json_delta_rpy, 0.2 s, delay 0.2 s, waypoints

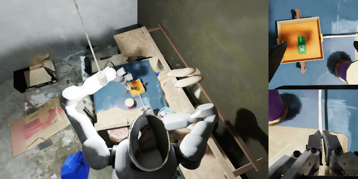R 445 -50 73, 73 19 -66, 32 -94 8, 6. L 608 54 212, 15 -56 -82, -97 -25 0, 98. Camera -86 40 1342, 50 0 -87, -3 -100 -2

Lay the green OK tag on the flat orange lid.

{"right": {"position": {"x": 14.5, "y": 4.2, "z": 2.4}, "rotation": {"roll": 0.1, "pitch": 0.0, "yaw": -0.4}, "grip": 0.00}, "left": {"position": {"x": -0.8, "y": -1.1, "z": 0.5}, "rotation": {"roll": -0.1, "pitch": 0.0, "yaw": 0.0}, "grip": 1.00}}
